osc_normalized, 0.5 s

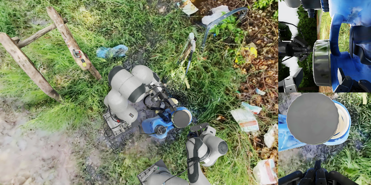R 332 -111 434, -4 37 -93, 96 -24 -13, 0. L 330 84 423, 5 -99 -15, -2 15 -99, 73. Camera -28 3 1780, 15 24 -96, 85 -53 0

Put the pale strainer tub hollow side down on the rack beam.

[0.000, 0.004, -0.007, 0.000, 0.000, 0.000, 1.00, 0.006, -0.064, -0.011, 0.000, 0.007, -0.007, -0.63]
